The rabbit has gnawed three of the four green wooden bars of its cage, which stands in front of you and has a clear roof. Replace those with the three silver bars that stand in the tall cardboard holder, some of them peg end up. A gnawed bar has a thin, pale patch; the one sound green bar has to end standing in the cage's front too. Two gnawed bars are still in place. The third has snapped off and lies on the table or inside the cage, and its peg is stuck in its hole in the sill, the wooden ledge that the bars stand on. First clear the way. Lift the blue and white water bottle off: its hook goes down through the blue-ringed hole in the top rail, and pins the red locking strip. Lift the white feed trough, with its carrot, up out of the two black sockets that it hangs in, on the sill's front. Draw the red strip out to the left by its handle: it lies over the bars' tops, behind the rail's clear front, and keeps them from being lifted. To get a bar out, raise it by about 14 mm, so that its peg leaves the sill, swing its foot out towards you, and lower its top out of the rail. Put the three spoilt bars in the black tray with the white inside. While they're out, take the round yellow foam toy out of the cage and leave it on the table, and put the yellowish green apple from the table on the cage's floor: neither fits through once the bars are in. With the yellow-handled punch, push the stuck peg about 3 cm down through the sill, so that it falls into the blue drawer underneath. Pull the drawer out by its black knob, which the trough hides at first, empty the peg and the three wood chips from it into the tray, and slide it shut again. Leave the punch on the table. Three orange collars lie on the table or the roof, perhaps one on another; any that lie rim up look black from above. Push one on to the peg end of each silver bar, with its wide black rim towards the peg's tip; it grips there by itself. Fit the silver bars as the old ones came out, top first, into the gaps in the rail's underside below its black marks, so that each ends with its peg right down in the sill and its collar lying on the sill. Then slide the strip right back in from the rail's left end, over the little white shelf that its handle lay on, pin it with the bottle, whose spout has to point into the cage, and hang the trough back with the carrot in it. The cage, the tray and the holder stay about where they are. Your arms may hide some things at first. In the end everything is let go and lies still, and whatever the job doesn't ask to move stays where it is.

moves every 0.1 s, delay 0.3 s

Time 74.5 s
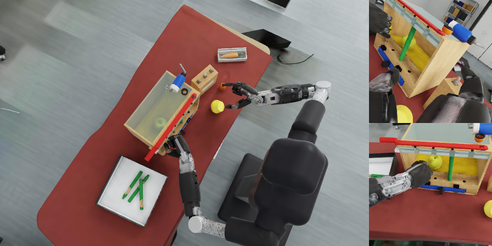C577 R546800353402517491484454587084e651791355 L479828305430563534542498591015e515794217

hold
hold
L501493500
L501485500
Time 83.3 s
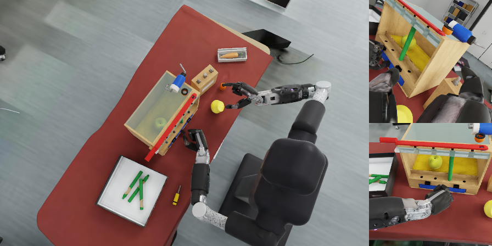C577 R546800353402517491484454587084e651791355 L502842317434558548559500581026e518797227

L496503502
L493506504
L493508505
L493508505
L493507505
L493507505501499500500
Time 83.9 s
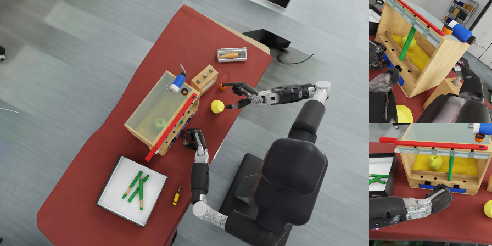C577 R546800353402517491484454587084e651791355 L500843318434558548558500581027e519797229

L496504503
L500502501
hold
hold
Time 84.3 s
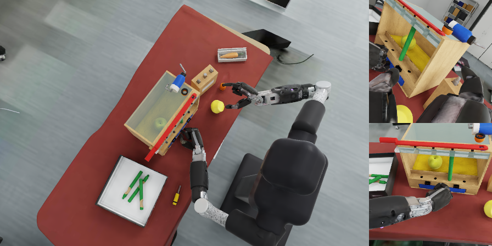C577 R546800353402517491484454587084e651791355 L497846320433557547558500582027e520798231

L501501500500500500469
L500501500500500500469
L500501500499500500493
L500500500499500500492
